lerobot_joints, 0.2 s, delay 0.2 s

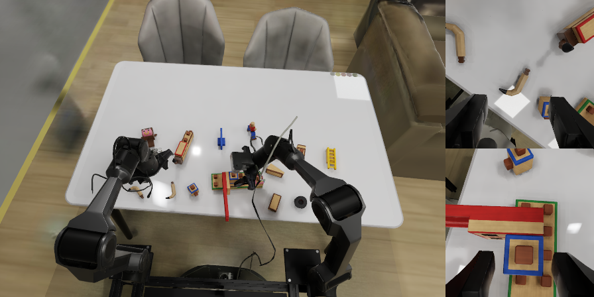R joints 27 108 -78 35 54 -86, 302 -10 93, -10 51 -85, 99 17 -1, 47. L joints -5 83 -63 0 67 -51, 265 260 151, 17 -2 -98, 65 -75 13, 50. Camera -101 13 960, 51 4 -86, 7 -100 0
{"right_j1.pos": 27.2, "right_j2.pos": 108.4, "right_j3.pos": -78.1, "right_j4.pos": 34.9, "right_j5.pos": 54.2, "right_j6.pos": -86.4, "right_grip.pos": 49, "left_j1.pos": -4.9, "left_j2.pos": 82.9, "left_j3.pos": -62.7, "left_j4.pos": -0.1, "left_j5.pos": 66.7, "left_j6.pos": -51.4, "left_grip.pos": 53}

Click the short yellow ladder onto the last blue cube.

{"right_j1.pos": 24.9, "right_j2.pos": 106.0, "right_j3.pos": -80.6, "right_j4.pos": 32.8, "right_j5.pos": 59.1, "right_j6.pos": -84.8, "right_grip.pos": 50, "left_j1.pos": -14.9, "left_j2.pos": 92.0, "left_j3.pos": -65.4, "left_j4.pos": 0.3, "left_j5.pos": 64.8, "left_j6.pos": -60.3, "left_grip.pos": 59}
